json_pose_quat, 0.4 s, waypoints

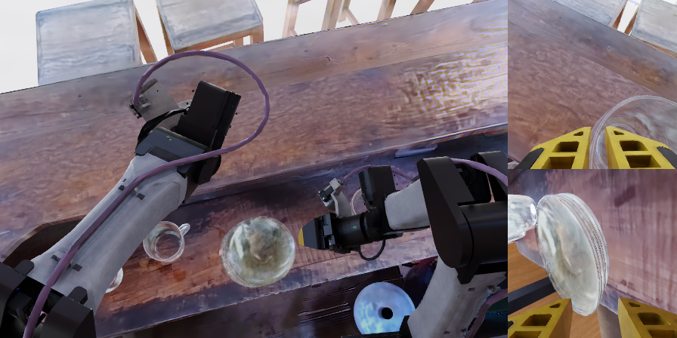R 224 -108 74, 2 75 -66, 0 -66 -75, 31. L 392 131 279, 63 33 -71, 58 -81 14, 9. Camera 50 17 940, 36 -3 -93, -8 -100 0
{"right": {"position": [0.224, -0.108, 0.074], "rotation": [0.413, -0.911, 0.004, -0.009], "gripper": 0.031}, "left": {"position": [0.392, 0.131, 0.279], "rotation": [0.054, -0.871, -0.307, -0.379], "gripper": 0.009}}

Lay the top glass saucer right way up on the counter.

{"right": {"position": [0.216, -0.094, 0.056], "rotation": [0.405, -0.914, 0.004, 0.000], "gripper": 0.030}, "left": {"gripper": 0.000}}
